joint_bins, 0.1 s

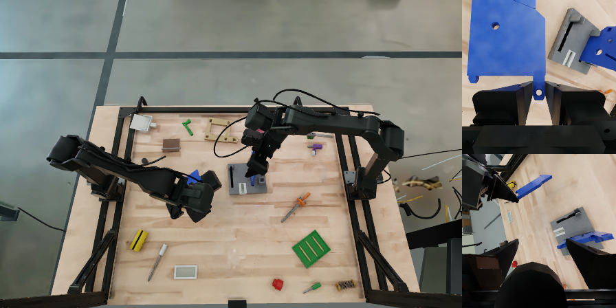R joints -17 101 86 -52 -30 14, 34 -45 190, -38 47 -80, 80 -27 -54, 80. L joints -16 92 69 -49 -19 48, -44 110 143, 23 -38 -90, 43 -79 45, 14. Camera -302 28 1027, 42 -1 -91, 0 -100 1

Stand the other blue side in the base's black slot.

128 128 128 128 128 128 255 130 126 127 130 129 125 0
